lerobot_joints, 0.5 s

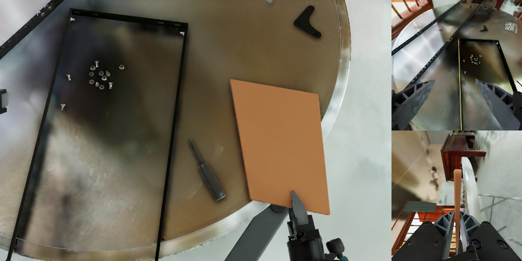R joints -110 -52 35 -73 150 -26 73, 254 -236 20, 100 1 0, 0 0 -100, 6. L joints 69 -16 -60 -110 -91 52 20, 460 297 217, 54 -16 -82, -26 -97 1, 83. Camera 91 -14 874, 36 -5 -93, -14 -99 0
{"right_j1.pos": -109.9, "right_j2.pos": -51.9, "right_j3.pos": 34.6, "right_j4.pos": -73.1, "right_j5.pos": 150.0, "right_j6.pos": -25.5, "right_j7.pos": 72.6, "right_grip.pos": 7, "left_j1.pos": 68.6, "left_j2.pos": -15.7, "left_j3.pos": -60.0, "left_j4.pos": -110.3, "left_j5.pos": -90.9, "left_j6.pos": 51.6, "left_j7.pos": 20.0, "left_grip.pos": 100}

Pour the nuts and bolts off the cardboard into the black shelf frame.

{"right_j1.pos": -108.7, "right_j2.pos": -54.6, "right_j3.pos": 34.3, "right_j4.pos": -68.1, "right_j5.pos": 149.6, "right_j6.pos": -23.3, "right_j7.pos": 73.7, "right_grip.pos": 0, "left_j1.pos": 68.6, "left_j2.pos": -15.7, "left_j3.pos": -60.0, "left_j4.pos": -110.3, "left_j5.pos": -90.9, "left_j6.pos": 51.6, "left_j7.pos": 20.0, "left_grip.pos": 100}
